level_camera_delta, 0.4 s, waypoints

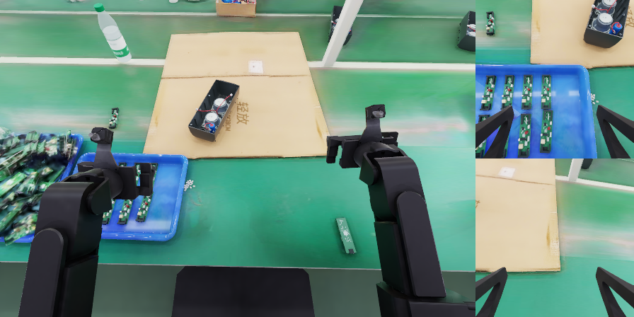R 282 436 308, 5 55 84, 99 -11 1, 99. L -245 440 221, 2 73 68, 100 0 -2, 93. Base. Camera 597, 0 87 50, 100 0 0

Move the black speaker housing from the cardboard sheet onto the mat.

R500500500500500500500 L541506612494515500471
